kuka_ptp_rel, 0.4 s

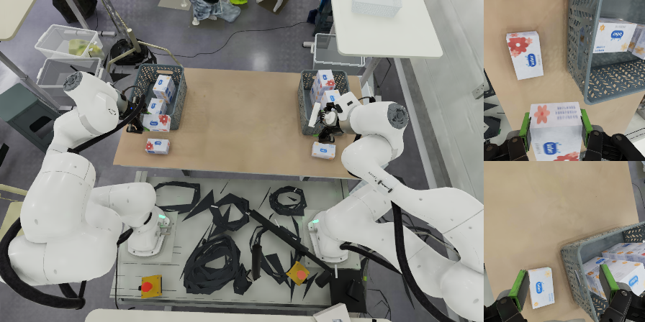R joints 35 -71 -24 -171 -17 134 -54, 330 -296 232, 44 36 -82, 90 -18 40, 82. L joints 10 -52 -5 -161 -23 119 -69, 336 379 197, 23 -26 -94, 97 -5 25, 55. Camera -221 -24 1069, 42 2 -91, 4 -100 0

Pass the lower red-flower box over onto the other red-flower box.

R: PTP_REL {A1 -4.32, A2 10.53, A3 -18.39, A4 1.67, A5 -1.89, A6 -4.80, A7 -12.59}
R: GRIP(81.8)
L: PTP_REL {A1 3.76, A2 16.48, A3 1.07, A4 -1.33, A5 3.67, A6 5.28, A7 3.36}
L: GRIP(15.2)
